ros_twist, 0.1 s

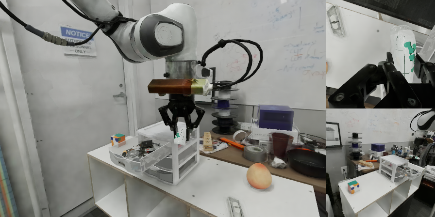R 610 -138 202, 2 3 -100, -33 94 2, 34. Camera 224 -394 381, 75 63 -19, 64 -77 -5

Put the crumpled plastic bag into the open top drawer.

twist: {linear: {x: -0.059, y: 0.105, z: 0.013}, angular: {x: 0.00, y: 0.02, z: -0.29}}
gripper: {position: 0.000}
